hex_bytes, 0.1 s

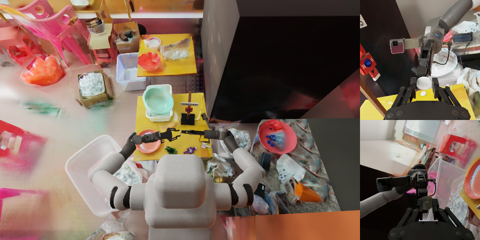R 18 1151 506, -100 -2 7, 1 94 34, 16. L -10 1147 493, 98 0 18, 17 34 -92, 27. Camera 1414, 0 89 46, 100 0 0

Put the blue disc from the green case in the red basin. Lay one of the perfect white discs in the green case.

7FE7FF806800800800C5D800800800800800800B49
